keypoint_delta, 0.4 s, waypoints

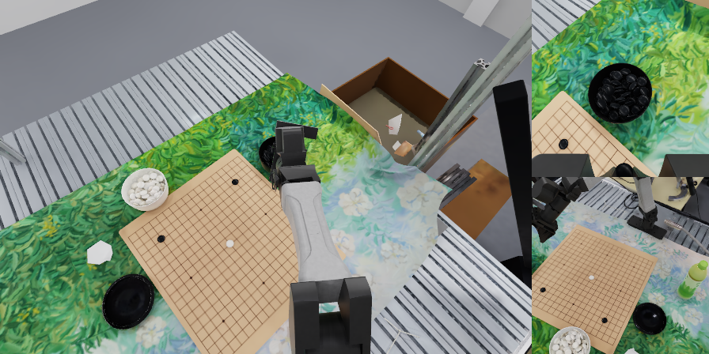R 45 668 380, 0 74 67, 98 12 -13, 17. Camera 805, 0 87 49, 100 0 0

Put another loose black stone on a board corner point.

R541553356507492508499484516
